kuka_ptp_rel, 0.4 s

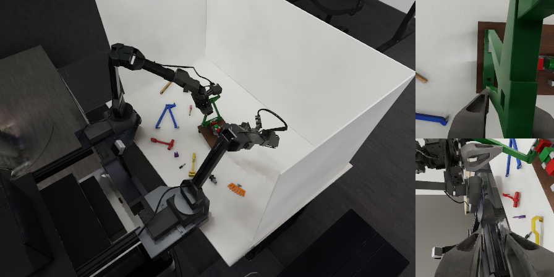R joints -5 30 13 58 102 -56, 325 -143 204, -45 86 -22, 18 -15 -97, 19. L joints -41 10 19 11 48 -38, 339 45 161, 26 -4 -96, -16 -99 -1, 10. Camera -222 -696 1231, 36 46 -81, 79 -61 0

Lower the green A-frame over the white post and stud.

R: GRIP(19.4)
L: PTP_REL {A1 0.00, A2 0.60, A3 0.37, A4 0.16, A5 -0.94, A6 -0.28}
L: GRIP(0.0)
